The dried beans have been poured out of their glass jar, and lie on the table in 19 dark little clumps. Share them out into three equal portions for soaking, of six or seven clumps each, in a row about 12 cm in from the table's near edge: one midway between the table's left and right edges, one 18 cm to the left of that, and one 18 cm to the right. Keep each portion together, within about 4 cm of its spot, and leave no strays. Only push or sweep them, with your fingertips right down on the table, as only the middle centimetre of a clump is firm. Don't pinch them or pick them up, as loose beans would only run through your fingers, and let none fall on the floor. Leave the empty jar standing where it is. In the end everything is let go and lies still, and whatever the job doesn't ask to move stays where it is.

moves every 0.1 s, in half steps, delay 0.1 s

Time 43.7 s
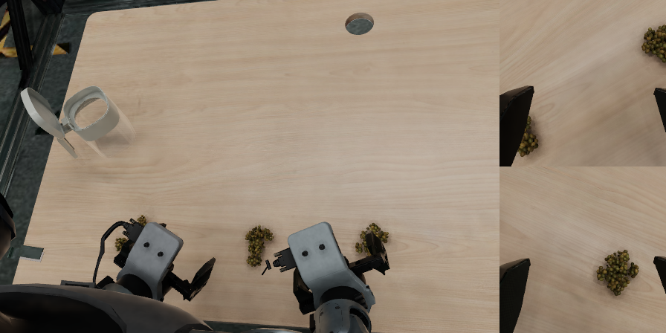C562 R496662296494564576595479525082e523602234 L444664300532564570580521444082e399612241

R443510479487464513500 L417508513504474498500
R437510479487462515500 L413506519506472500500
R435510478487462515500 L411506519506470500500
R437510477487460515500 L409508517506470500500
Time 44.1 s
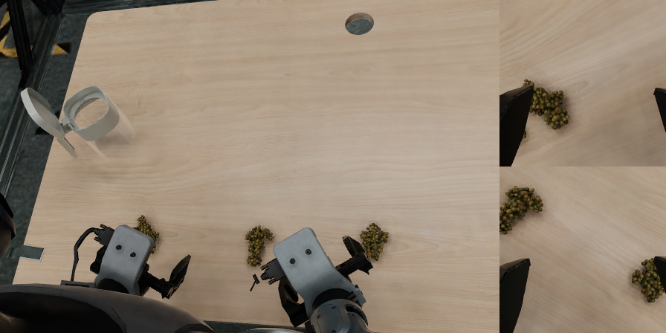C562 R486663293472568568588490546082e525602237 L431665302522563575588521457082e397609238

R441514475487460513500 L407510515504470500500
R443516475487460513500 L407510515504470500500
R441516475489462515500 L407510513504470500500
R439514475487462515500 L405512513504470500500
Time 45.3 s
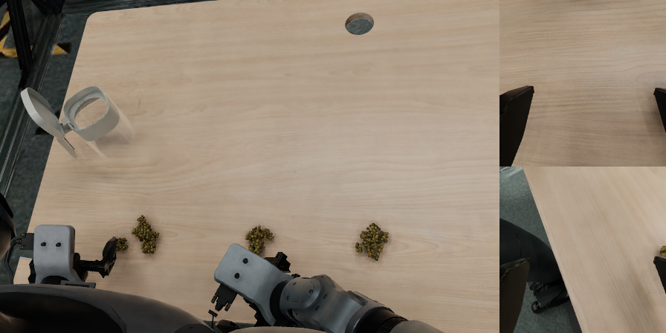C562 R458671282427565520543521588082e518608251 L399673308493557582598519495082e398611240

R488528503 L496520506498502504500
R494528506 L508510508498506504500
R495516520 L525502511498512504500
R498508530 L535502512498514504500
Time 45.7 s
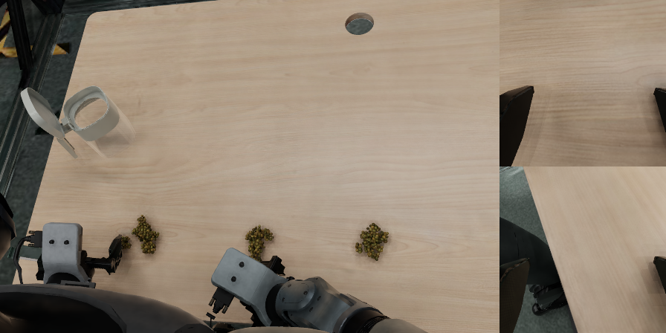C562 R457676283426565520542521588082e514610253 L401675310496558582598520491082e400613243

R502502536 L534502510498510502500
R506502536 L526502505
R507490522 L510488499
R508476508 L498476496
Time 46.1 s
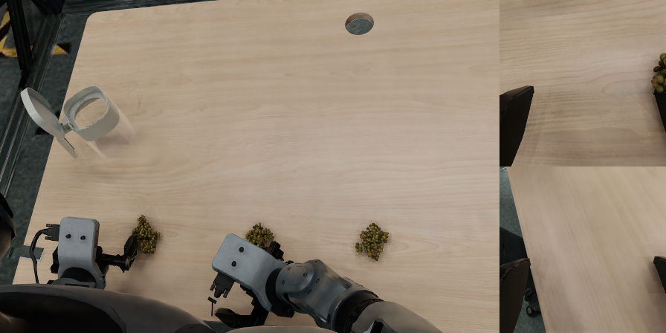C562 R457676288427565519541520589082e514610255 L407675311499558581597519487082e399613243

R503462488 L478464491
R493452474 L462460490
R507452484504504502500 L456442502500496496500
R522456501508510498500 L461428514499496490500
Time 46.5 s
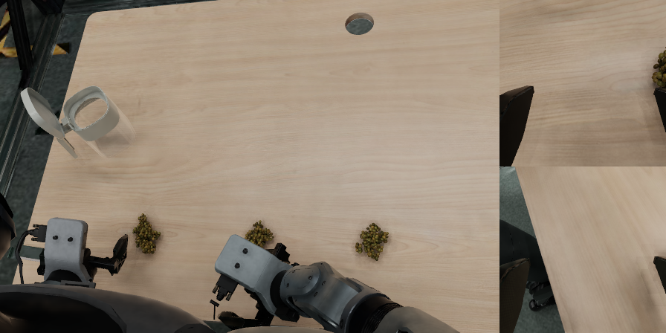C562 R460670284428566519542520588082e519607252 L403668309500559581597520486082e395608240

R525464513510512499500 L471430518499496488500
R535460518512516497500 L469432522497494484500
R545456520514518495500 L461430524495492482500
R543460518512516495500 L461436522497492484500
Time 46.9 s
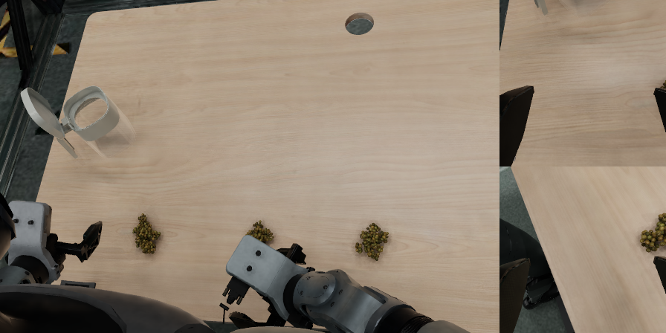C562 R469665285433569529551513585082e526602248 L398657312504561579599511487082e388601238

R543458520514516495500 L463446522497492484500
R555456523516520493500 L461454524497492484500
R543462520514516495500 L465464520499492488500
R541460524516516497500 L477478513500494494500
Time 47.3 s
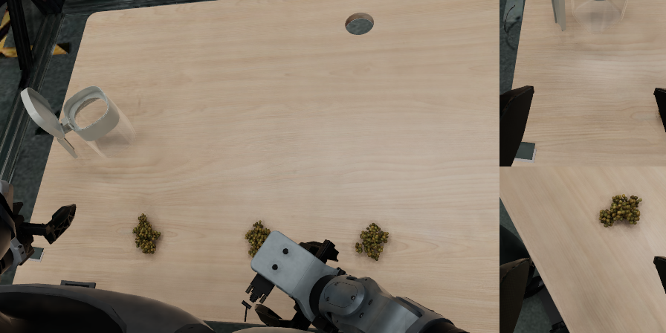C562 R478659286441570540560504580082e531595244 L393650314508563577599500490082e384596239

R551458525516520495500 L486488507
R545466520512516495500 L486490505
R543464522514516497500 L486492505
R555464523516520493500 L488492505
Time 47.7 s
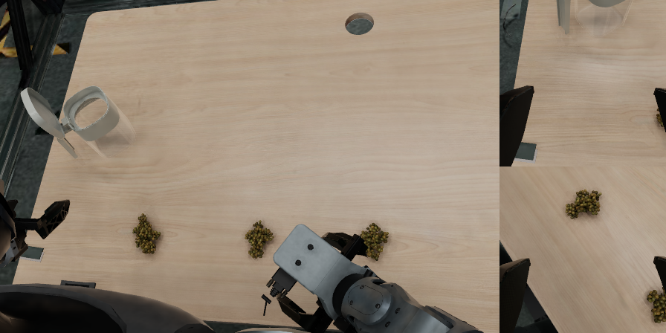C562 R487654288448569550567497574082e534589241 L393649314508563577600499490082e383595240

R547470519514516495500 L488492505
R539468522516514497500 L490494503
R541472522514514495500 L492496504
R545474519512516493500 L496498502
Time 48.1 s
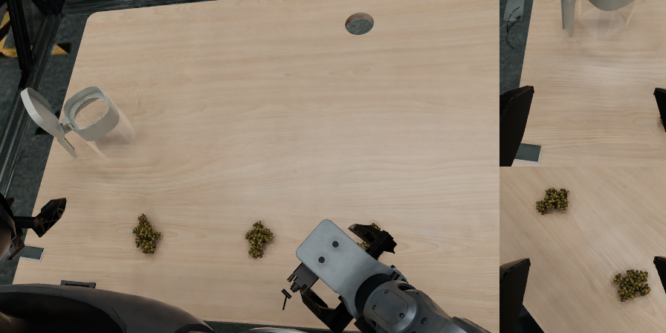C562 R496650290457568559573488567082e536584239 L391648315507563578600500491082e383595240

R531478518510512497500
R525482515510510499500
R523484515510508497500
R525488513508508496500
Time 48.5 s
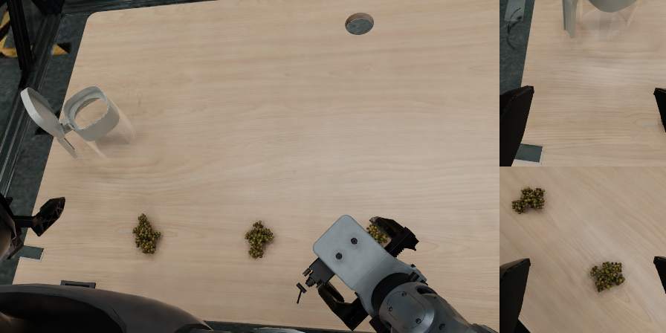C562 R500647291462566565577484562082e537581238 L391648315507563578600500491082e383595240

R525490511506506496500
R523490511506506496500
R523490511506506494500
R522492509506508496500
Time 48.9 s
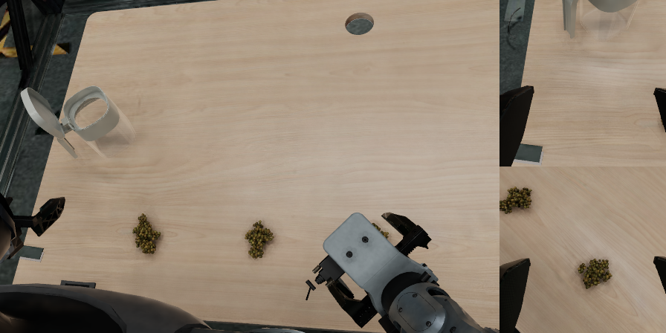C562 R503646292465565567578481559082e537579237 L391648315507563578600500491082e383595240

R518494509504506496500
R514494509
R510496507
R508496506
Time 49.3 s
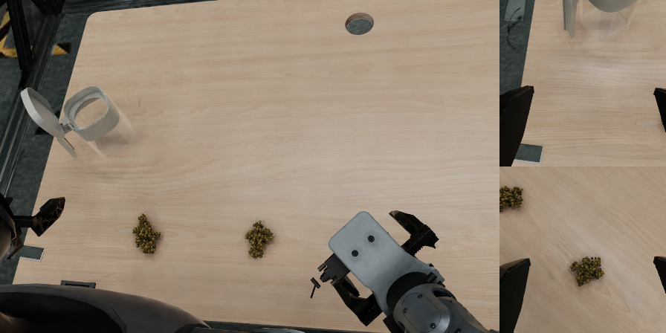C562 R505646293467565569579480558082e537579237 L391648315507563578600500491082e383595240

R506496506
R506496506
R504498504
R502498502
hold
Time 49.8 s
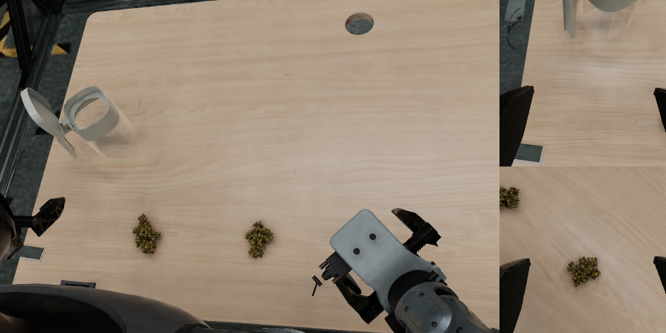C562 R505645293467564569580479557082e537579237 L391648315507563578600500491082e383595240

hold
hold
hold
hold
